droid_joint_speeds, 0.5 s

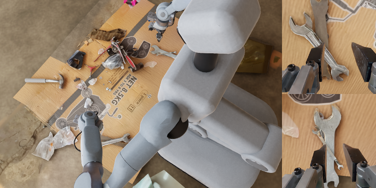R joints -3 20 -74 101 107 -41 30, 312 -355 139, 0 0 -100, 20 -98 0, 25. L joints 13 -16 62 -105 -130 29 -47, 306 355 158, 1 0 -100, 21 -98 0, 37. Camera 16 368 1450, 15 -24 -96, -85 -53 0

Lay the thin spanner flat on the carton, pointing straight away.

[0.03, 0.16, -0.44, -0.17, -0.77, 0.19, -0.56, 0.78, 0.19, -0.06, 0.16, 0.14, -0.28, -0.66, 0.12, 0.65]
